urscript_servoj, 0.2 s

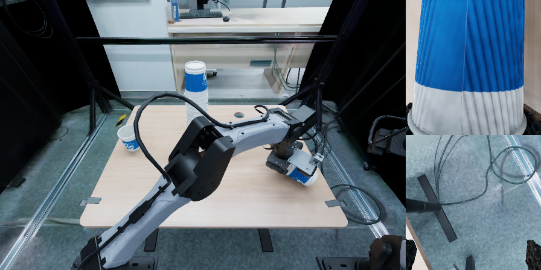R joints -28 69 54 -46 0 -1, 261 -451 151, 42 -23 -88, -48 -88 1, 93. L joints -58 147 133 -50 5 74, 311 -201 42, 16 -40 -90, -70 60 -39, 74. Camera -52 85 547, 70 1 -71, 0 -100 -1
servoj([-0.4946, 1.2077, 0.9436, -0.7978, -0.0020, -0.0114]) # right
rq_move(2) # right
servoj([-1.0060, 2.5715, 2.3167, -0.8721, 0.0828, 1.2889]) # left
rq_move(54) # left

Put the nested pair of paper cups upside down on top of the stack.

rq_move(0) # right
servoj([-0.9546, 2.4294, 2.2067, -0.9660, 0.1742, 1.1912]) # left
rq_move(63) # left
